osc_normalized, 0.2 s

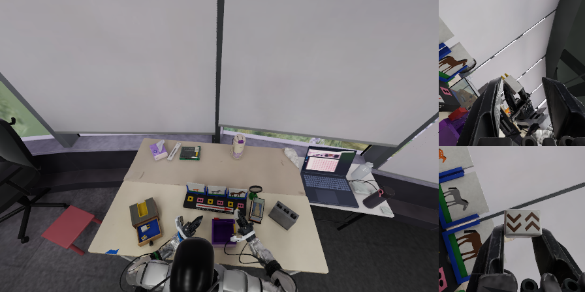R 280 -151 171, 81 55 20, -1 -34 94, 25. L 243 27 154, 55 -67 50, -66 2 75, 39. Camera -56 -62 1019, 67 3 -74, 8 -100 3

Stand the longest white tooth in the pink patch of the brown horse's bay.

[0.016, -0.059, -0.025, 0.234, 0.302, -0.215, 1.00, 0.000, 0.000, 0.000, 0.000, 0.000, 0.000, 0.03]
